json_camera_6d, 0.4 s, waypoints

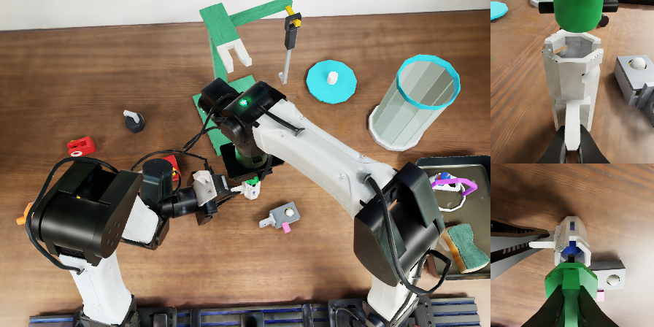R 13 17 798, 2 36 93, 95 -29 10, 10. L -24 62 886, 90 -15 42, 31 88 -35, 9. Camera 890, -1 -36 -93
{"right": {"position": [0.013, 0.017, 0.798], "rotation": [-0.309, -0.885, 0.350, 0.951, -0.294, 0.096], "gripper": 0.010}, "left": {"position": [-0.024, 0.062, 0.886], "rotation": [0.314, -0.440, -0.841, 0.312, 0.884, -0.346], "gripper": 0.009}}

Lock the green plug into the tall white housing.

{"right": {"position": [0.012, 0.020, 0.807], "rotation": [-0.308, -0.885, 0.348, 0.951, -0.294, 0.096], "gripper": 0.000}, "left": {"position": [-0.024, 0.062, 0.886], "rotation": [0.314, -0.441, -0.841, 0.313, 0.884, -0.347], "gripper": 0.000}}
